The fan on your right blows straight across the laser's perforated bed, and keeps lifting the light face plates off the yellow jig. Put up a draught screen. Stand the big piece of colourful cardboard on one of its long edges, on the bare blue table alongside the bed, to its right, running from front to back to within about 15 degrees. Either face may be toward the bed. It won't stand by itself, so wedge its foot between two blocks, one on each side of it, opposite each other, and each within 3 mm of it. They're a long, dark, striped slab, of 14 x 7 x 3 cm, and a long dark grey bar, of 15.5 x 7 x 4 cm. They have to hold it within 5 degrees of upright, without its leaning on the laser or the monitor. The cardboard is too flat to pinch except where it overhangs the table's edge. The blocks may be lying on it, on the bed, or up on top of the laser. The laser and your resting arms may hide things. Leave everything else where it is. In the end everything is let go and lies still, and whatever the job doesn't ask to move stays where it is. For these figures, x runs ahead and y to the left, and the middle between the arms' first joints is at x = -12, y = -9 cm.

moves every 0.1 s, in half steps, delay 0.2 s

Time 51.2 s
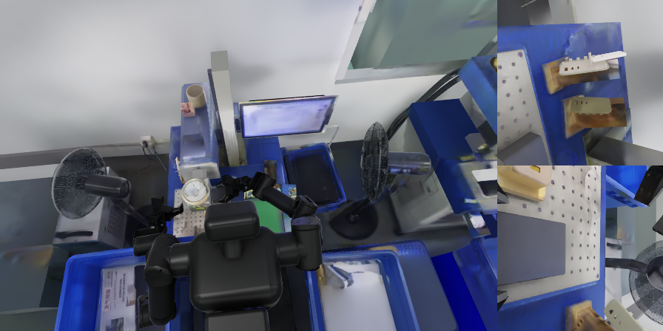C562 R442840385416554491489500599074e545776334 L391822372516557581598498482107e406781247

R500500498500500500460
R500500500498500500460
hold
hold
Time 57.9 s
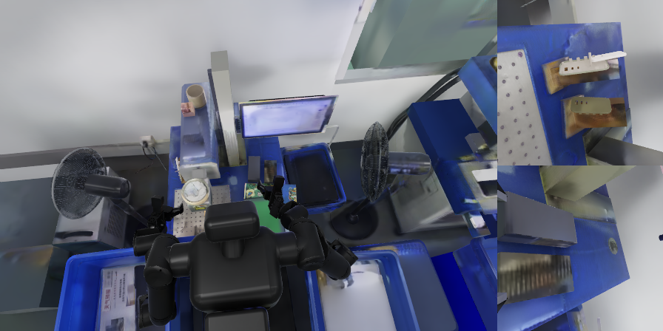C562 R512826398483553583597525504082e576777287 L391822372516557581598498482107e406781247

R556484449498496516500
R536492467498498508500
R534494467498498510500e525468462
R541486456498496518500e531454454
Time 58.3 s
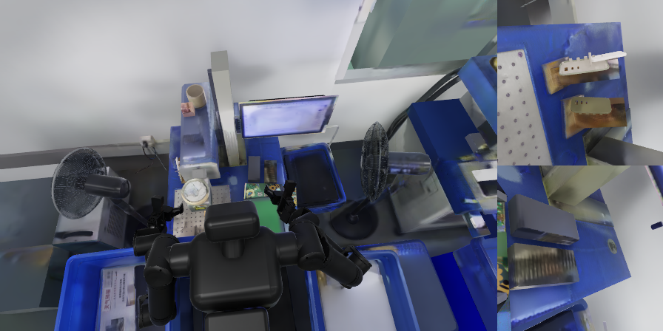C562 R520823391475552582594534507082e584769279 L391822372516557581598498482107e406781247

R555486447498496518500
R536494467498498508500
R533500462496496509500
R538494451496494520500
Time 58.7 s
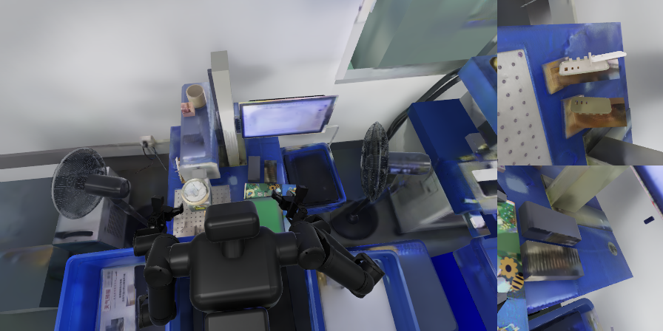C562 R527820383467549581589545509082e590760271 L391822372516557581598498482107e406781247

R550498441496494520500
R549504437493494521500
R547510435493494521500
R544510442494494519500e505458466
